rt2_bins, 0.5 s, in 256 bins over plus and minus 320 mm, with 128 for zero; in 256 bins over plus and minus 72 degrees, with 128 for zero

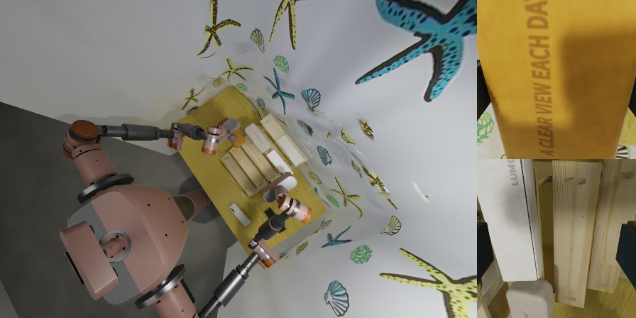R 546 -130 337, 23 16 -96, -97 -7 -25, 65. L 489 189 292, 26 8 -96, -96 -8 -26, 70. Camera 397 -25 1243, 5 8 -100, 84 -54 0

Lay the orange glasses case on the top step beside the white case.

0 128 128 128 128 128 128 42 176 111 146 129 130 127 162
